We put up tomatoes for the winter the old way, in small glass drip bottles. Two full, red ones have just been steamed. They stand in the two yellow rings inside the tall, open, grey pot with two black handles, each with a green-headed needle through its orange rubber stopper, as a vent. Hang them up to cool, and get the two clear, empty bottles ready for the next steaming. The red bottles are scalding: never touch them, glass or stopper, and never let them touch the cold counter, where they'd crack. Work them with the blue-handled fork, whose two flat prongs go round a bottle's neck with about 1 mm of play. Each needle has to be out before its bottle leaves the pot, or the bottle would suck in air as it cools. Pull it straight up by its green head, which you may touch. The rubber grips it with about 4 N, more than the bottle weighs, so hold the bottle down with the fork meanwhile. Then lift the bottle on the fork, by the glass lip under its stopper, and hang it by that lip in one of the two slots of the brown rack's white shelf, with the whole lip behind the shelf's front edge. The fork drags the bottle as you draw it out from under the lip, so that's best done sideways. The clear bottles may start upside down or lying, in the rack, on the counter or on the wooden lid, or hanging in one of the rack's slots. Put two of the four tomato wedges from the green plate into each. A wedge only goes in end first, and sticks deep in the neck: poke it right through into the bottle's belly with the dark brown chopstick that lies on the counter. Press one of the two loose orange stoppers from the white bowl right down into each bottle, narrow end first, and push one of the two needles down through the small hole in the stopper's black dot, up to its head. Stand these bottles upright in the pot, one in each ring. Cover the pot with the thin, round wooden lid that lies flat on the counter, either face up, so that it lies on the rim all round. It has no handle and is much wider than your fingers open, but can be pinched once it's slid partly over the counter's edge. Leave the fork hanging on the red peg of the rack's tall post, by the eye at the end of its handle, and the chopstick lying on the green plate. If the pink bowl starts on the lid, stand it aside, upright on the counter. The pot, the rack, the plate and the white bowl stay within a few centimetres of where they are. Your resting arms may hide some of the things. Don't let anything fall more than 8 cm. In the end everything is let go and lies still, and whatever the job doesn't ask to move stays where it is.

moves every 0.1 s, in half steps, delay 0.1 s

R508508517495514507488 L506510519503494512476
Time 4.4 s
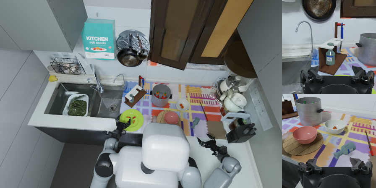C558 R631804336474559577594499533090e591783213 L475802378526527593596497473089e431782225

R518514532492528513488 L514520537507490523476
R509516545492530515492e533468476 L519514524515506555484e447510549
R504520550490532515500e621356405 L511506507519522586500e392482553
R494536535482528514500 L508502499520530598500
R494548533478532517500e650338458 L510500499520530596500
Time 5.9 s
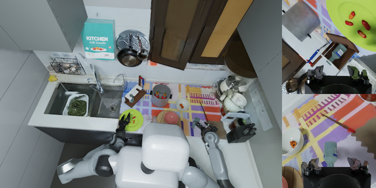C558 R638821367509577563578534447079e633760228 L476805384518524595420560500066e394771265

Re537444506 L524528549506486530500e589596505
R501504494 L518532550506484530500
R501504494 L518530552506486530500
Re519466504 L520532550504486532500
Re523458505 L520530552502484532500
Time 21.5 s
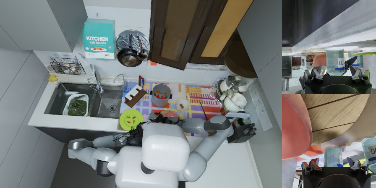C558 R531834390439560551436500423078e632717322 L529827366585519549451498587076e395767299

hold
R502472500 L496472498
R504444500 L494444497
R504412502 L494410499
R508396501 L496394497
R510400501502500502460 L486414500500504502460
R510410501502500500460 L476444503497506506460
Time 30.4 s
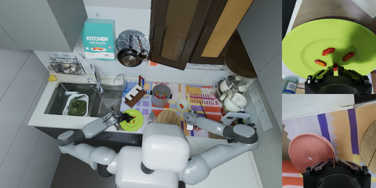C558 R620824372531591527406525524006e644695299 L490838387556577531450501587012e387749305

hold
hold
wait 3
R502510500498500502495 L502476498496498497490
R502520502497500504495 L506448497493496495490
R502520500495500505495 L524428497489494489490
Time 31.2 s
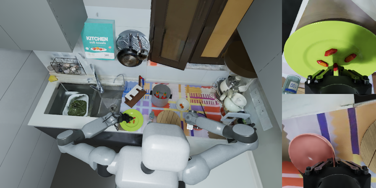C558 R621826372530592526406523524006e644695300 L489835385556578529449505586012e386747305

R502516500 L543422493482492484490
R500510500498500502495 L539438493484494486490
R500508498 L540440495486494486490
R500506500 L545436489482494484490
R500506500 L541440493486494488490e502486518
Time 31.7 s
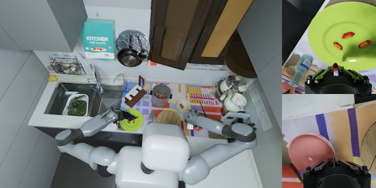C558 R621829372528593524406522524006e643696301 L499821380564575518445528579012e386745306

R498504500 L541440493484494488490e505482522
L542442485478494489490
L535452494487496492490
L541454491489496491490
L548454482481492490490e509486527
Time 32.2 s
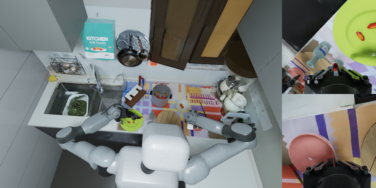C558 R621829372528593524406522524006e643696301 L507811375569572509443546569012e387744311

L562454478478494489490e514484537
L556464481481494490490
L537478487489496493490
R500500500500500500524 L531482490491498495490
R500500500500500500524 L535480490489496495490e510478529
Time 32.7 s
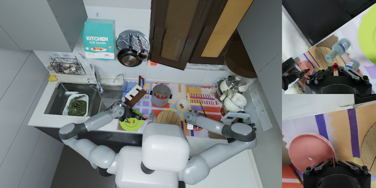C558 R621829372528593524406522524010e643696301 L518805368573568500444561556012e390743317

R500500500500500500519 L535480492491498495490e510470533
R500500500500500500506 L524484495494498497490
L518488498
L509490505466468500490
L507490507434438502490e504478516
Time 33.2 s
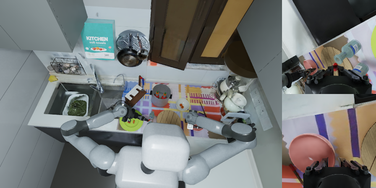C558 R621829373528593525406522524029e643696301 L523804365575566496441570540012e392740321

L505490507422428503490e504478516
L501494506418424504490
L500496504416424504490
L502494504422430503490
L503492510426432503490
